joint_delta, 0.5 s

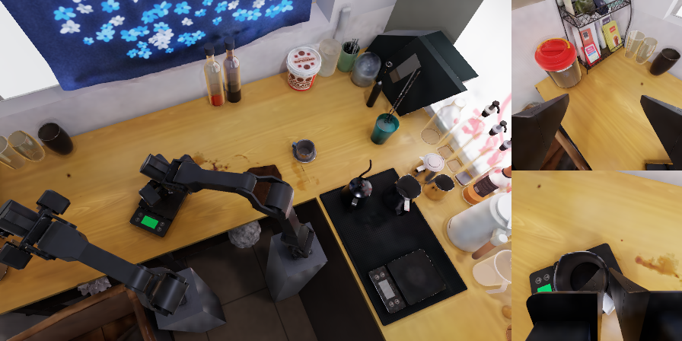R joints 49 106 80 -29 13 22, 337 127 119, 53 28 -80, 42 -91 -4, 4. L joints 45 69 74 -44 0 0, 248 461 291, 55 56 -62, 71 -70 -1, 86. Camera -195 17 1143, 40 -15 -90, -36 -93 0

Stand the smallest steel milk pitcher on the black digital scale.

R499502486515501503496
